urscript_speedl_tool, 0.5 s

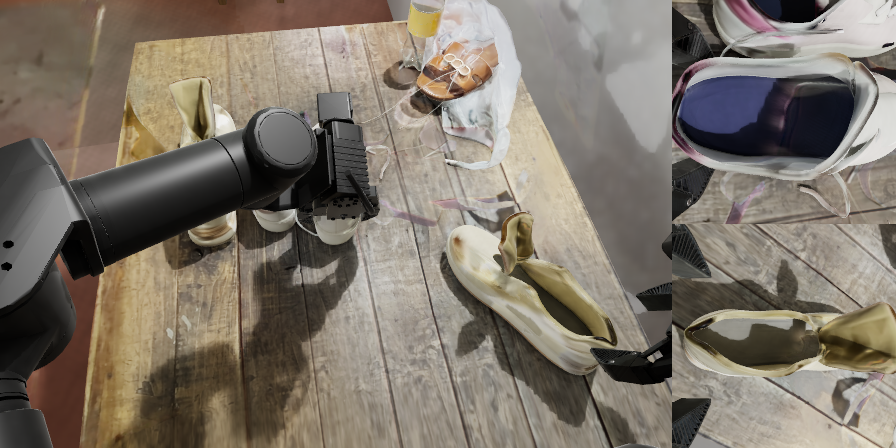R 362 579 153, -23 94 26, 75 0 66, 101. L 2 660 359, -1 97 25, 100 0 8, 80. Camera 714, 0 89 46, 100 0 0

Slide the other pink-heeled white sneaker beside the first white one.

speedl(in_tool([0.000, 0.000, 0.000, 0.00, 0.00, 0.00]), a=5) # right
rq_move(17) # right
speedl(in_tool([0.041, 0.000, 0.010, 0.02, -0.01, -0.08]), a=5) # left
rq_move(105) # left
